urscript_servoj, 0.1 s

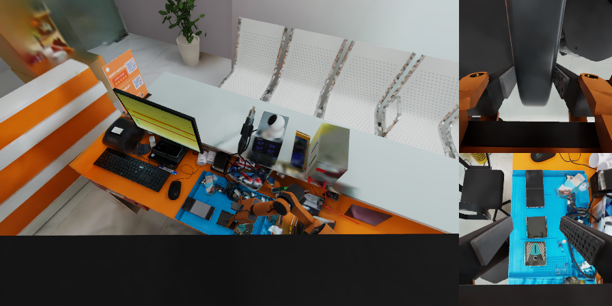R joints 113 -82 -133 -83 34 68 -26, 318 -2 144, 21 46 -86, 91 -42 -1, 70. L joints -46 -73 135 -66 45 30 -60, -112 369 -136, 1 0 -100, -43 -90 -1, 44. Torso joints 161. Base. Camera 58 0 990, 56 0 -83, -1 -100 0
servoj([1.9781, -1.4382, -2.3260, -1.4563, 0.5986, 1.1852, -0.4481]) # right
rq_move(8) # right
servoj([-0.7988, -1.2708, 2.3635, -1.1511, 0.7862, 0.5306, -1.0407]) # left
rq_move(99) # left
set_torso([0.161])
set_base([0.000, 0.000, 0.0000])

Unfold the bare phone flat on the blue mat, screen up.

rq_move(0) # right
servoj([-0.7973, -1.2708, 2.3630, -1.1493, 0.7864, 0.5298, -1.0434]) # left
rq_move(0) # left
set_base([0.000, 0.000, -0.0002])
